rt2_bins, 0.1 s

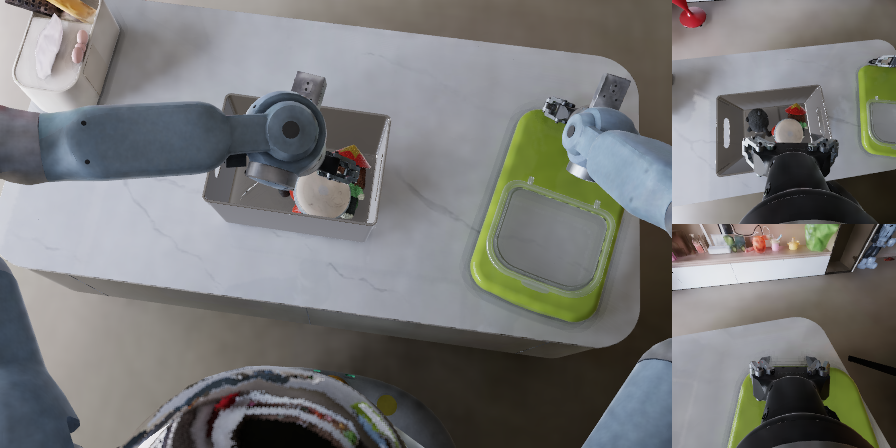R 712 -396 19, 60 -15 -79, -23 -97 1, 84. L 468 63 161, 26 -6 -96, -15 -99 2, 103. Camera 98 -18 1078, 29 4 -96, 14 -99 0

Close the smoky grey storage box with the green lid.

0 119 133 128 128 133 132 47 127 134 133 128 128 128 0
